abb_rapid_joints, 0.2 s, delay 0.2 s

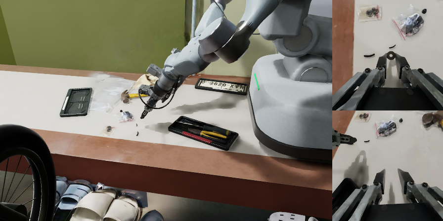R joints -23 57 -66 85 89 -4 37, 446 -46 74, 51 24 -83, 26 -96 -11, 28. L joints 22 -62 58 -74 -92 12 -43, 517 91 60, 51 -6 -86, -11 -99 0, 17. Camera 261 1202 754, 12 -85 -51, -99 -13 0
T_ROB_R: MoveAbsJ [-22.7,57.4,-65.8,85.3,89.1,-3.8,37.4], vmax, fine, tool0;
T_ROB_R: g_MoveTo 28.2;
T_ROB_L: MoveAbsJ [21.5,-62.3,58.0,-73.6,-92.4,12.4,-42.6], vmax, fine, tool0;
T_ROB_L: g_MoveTo 17.5;

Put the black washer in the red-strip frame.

T_ROB_R: MoveAbsJ [-20.4,61.0,-64.1,74.9,84.9,-8.0,29.1], vmax, fine, tool0;
T_ROB_R: g_MoveTo 27.4;
T_ROB_L: MoveAbsJ [26.7,-58.4,54.7,-83.4,-93.3,12.4,-50.2], vmax, fine, tool0;
T_ROB_L: g_MoveTo 0.0;
